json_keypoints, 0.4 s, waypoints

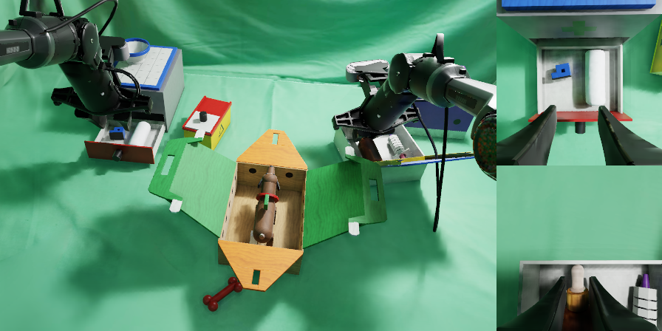R 552 -162 39, 42 12 -90, 28 -96 0, 20. L 459 294 91, 37 -1 -93, -1 -100 0, 39. Camera -130 16 575, 72 5 -69, 10 -99 4
{"right": {"points": [502.2, -176.6, 147.3, 546.9, -143.3, 39.2, 557.9, -181.5, 39.3]}, "left": {"points": [414.7, 295.1, 202.6, 459.1, 264.8, 91.2, 459.5, 324.1, 91.1]}}

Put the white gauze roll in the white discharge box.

{"right": {"points": [500.7, -174.0, 133.3, 542.5, -133.6, 24.8, 557.7, -186.1, 24.9]}, "left": {"points": [414.7, 295.1, 202.6, 459.1, 264.7, 91.3, 459.5, 324.3, 91.1]}}
